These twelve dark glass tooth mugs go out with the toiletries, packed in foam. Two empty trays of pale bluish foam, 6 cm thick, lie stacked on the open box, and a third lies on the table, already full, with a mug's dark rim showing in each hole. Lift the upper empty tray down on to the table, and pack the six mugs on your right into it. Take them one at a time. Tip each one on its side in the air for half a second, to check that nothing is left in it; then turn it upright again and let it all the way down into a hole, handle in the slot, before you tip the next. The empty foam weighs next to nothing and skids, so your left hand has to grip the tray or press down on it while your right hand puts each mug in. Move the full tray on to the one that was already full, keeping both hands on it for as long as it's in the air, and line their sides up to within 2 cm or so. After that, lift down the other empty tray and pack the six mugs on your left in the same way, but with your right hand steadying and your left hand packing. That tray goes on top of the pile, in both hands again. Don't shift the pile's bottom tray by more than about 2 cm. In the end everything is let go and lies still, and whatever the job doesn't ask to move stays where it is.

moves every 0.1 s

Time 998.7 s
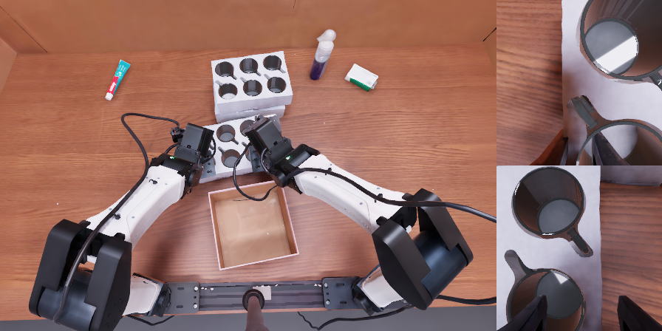C571 R509679326489583555598498522044 L462690319491592537598501521015

R501524509496501496500 L496505496
R502518507497501497500 L496505496498498501490
R504514504498501497500 L496505496
R505511503 L496505496498498501504
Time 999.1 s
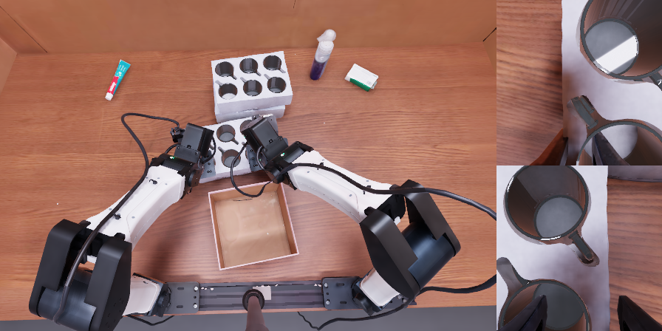C571 R508682328491584553598497522044 L462690319491592537598501521015

R505510503 L496505496
R505511502 L496505496498498501490
R505511502 L496505496
R505510502 L496505496498498500504
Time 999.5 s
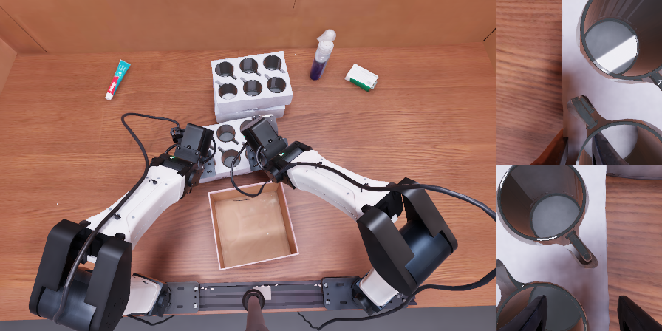C571 R508684328492585553598496521044 L462690319491592537598501521015

R504506502 L496505496
R502503501500500499464 L496505496498498500490
R500501500500499500464 L496505496
R500501499500499500483 L496505496498498501504
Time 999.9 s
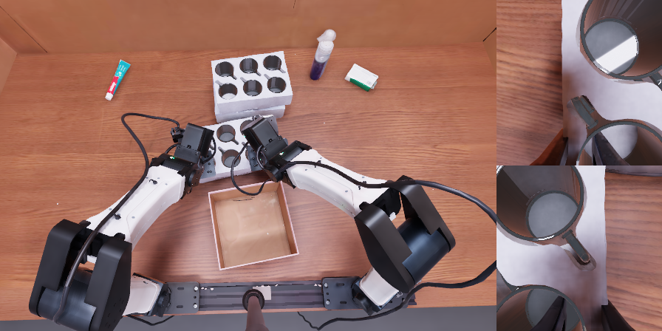C571 R509685328492585552598496522019 L463690319491592537598501521015

R502501500500500499490 L496505496
R502501500500500499490 L496504497499498500490
R502501500500500499490 L497504497
L496505496498498500504
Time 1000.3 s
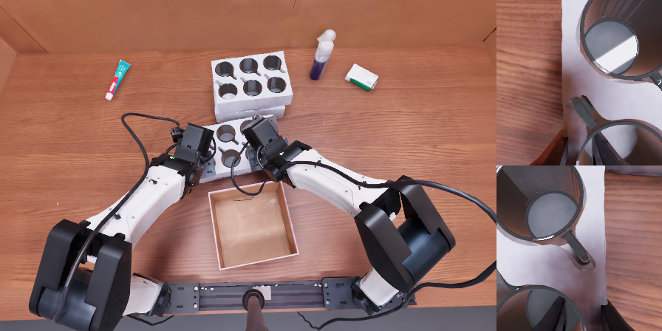C571 R509685329492585552598496522019 L463690319491592537598501521015

L496505495
L497505496498498500490
L497504497
L497504497499498500504
